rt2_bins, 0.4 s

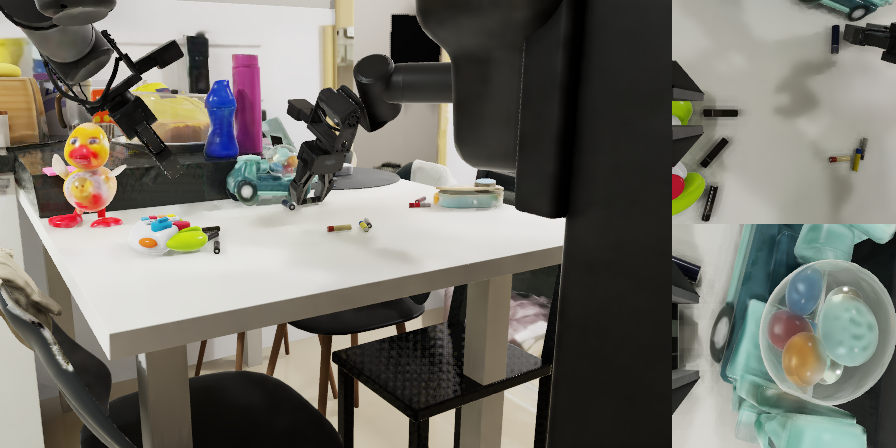R 568 -16 18, 46 7 -89, 15 -99 0, 50. L 447 302 119, -6 -56 -82, -99 11 0, 19. Camera -587 600 272, 84 -50 -23, -51 -86 0

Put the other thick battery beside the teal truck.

0 128 129 127 129 128 128 99 128 128 128 128 128 128 209
